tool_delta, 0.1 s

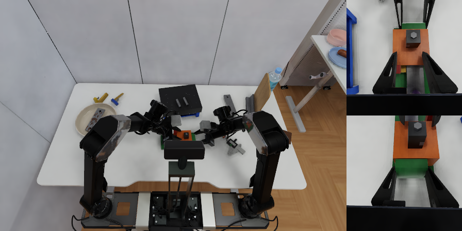R 116 823 415, -83 55 -5, -6 0 100, 48. L 36 791 420, 75 66 4, 6 0 -100, 45. Camera 853, 1 83 56, 100 -1 0

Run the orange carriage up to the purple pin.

R500500500500500500455 L511505510500501500501
